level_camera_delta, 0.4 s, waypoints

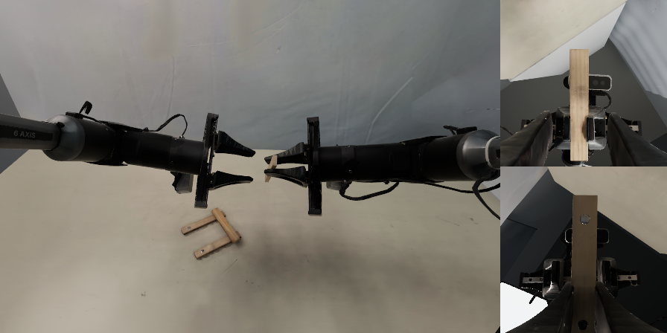R 44 281 351, -94 26 23, -5 55 -83, 17. L -2 290 362, 96 26 10, 7 -57 82, 43. Camera 507, 1 63 78, 100 -2 0

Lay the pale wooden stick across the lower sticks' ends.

R500499499500500500483 L519510502496498500501
